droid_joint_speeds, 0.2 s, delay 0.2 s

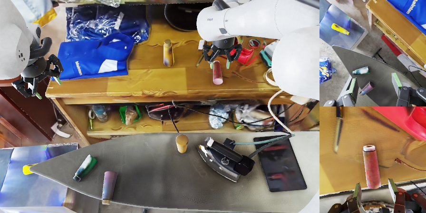R joints -2 42 15 -89 -11 125 18, 669 -151 73, -9 0 -100, 0 -100 0, 58. L joints 5 -13 12 -144 10 137 -40, 443 413 229, 7 9 -99, 77 -64 0, 70. Camera -5 -9 845, 53 9 -84, 5 -100 -8

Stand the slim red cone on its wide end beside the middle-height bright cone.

[0.04, 0.39, -0.02, 0.38, -0.06, -0.03, 0.00, 0.34, 0.00, 0.00, 0.00, 0.00, 0.00, 0.00, 0.00, 0.20]
